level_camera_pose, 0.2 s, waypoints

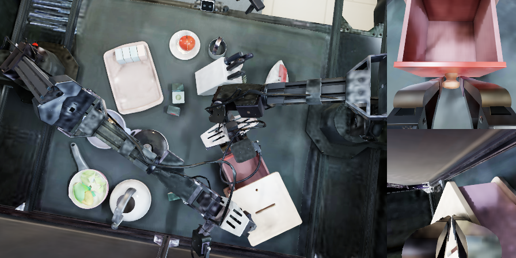R 149 662 -191, 70 51 -49, -45 86 24, 0. L 115 727 11, 24 82 -53, -91 -1 -42, 19. Camera 785, 0 100 10, 100 0 0
R537666202570551451455586524000 L529682253524582447409499458019

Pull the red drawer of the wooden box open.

R537668203569553451452584524000 L528682255524582449409500457004
